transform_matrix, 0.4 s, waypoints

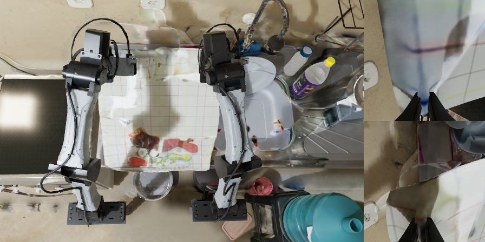R 453 -153 333, 60 1 -80, -80 1 -60, 9. L 453 166 333, 61 3 -79, -79 0 -61, 9. Camera 0 -4 1148, 30 -7 -95, -2 -100 7
right matrix: -0.003 -0.797 0.604 0.453 -1.000 0.009 0.007 -0.153 -0.011 -0.604 -0.797 0.333; gripper: 0.009
left matrix: 0.014 -0.791 0.612 0.453 -1.000 0.004 0.028 0.166 -0.025 -0.612 -0.791 0.333; gripper: 0.009

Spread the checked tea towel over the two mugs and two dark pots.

right matrix: 0.006 -0.836 0.548 0.517 -1.000 -0.009 -0.002 -0.154 0.006 -0.548 -0.836 0.270; gripper: 0.000
left matrix: 0.004 -0.836 0.548 0.517 -1.000 0.004 0.014 0.161 -0.015 -0.548 -0.836 0.269; gripper: 0.000
